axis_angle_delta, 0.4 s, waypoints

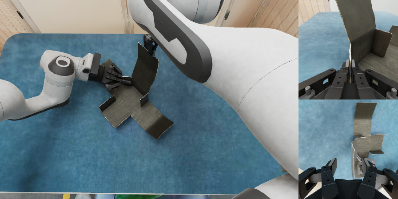R 637 -34 301, -7 16 -98, -67 72 16, 51. L 649 100 47, -7 -91 -41, -100 8 0, 3. Camera 228 -19 870, 38 2 -93, 1 -100 -2

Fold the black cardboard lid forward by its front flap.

right position: -0.8 1.6 -3.8; rotation: 0.93 -0.06 0.36 0.5; gripper: 4.0
left rotation: 1.00 0.03 0.03 0.1; gripper: 0.0
